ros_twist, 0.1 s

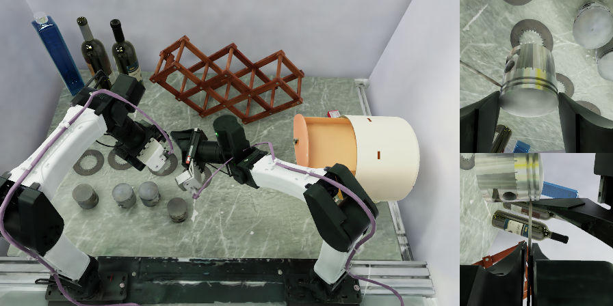R 343 95 204, 21 94 -28, -6 30 95, 2. L 320 173 186, 9 -35 -93, -78 56 -28, 59. Camera -150 -23 944, 52 -3 -85, 0 -100 4

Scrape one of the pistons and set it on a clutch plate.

right_twist: {linear: {x: 0.000, y: 0.000, z: 0.000}, angular: {x: 0.00, y: 0.00, z: 0.00}}
right_gripper: {position: 0.000}
left_twist: {linear: {x: -0.004, y: 0.003, z: 0.002}, angular: {x: 0.00, y: 0.02, z: 0.11}}
left_gripper: {position: 0.018}
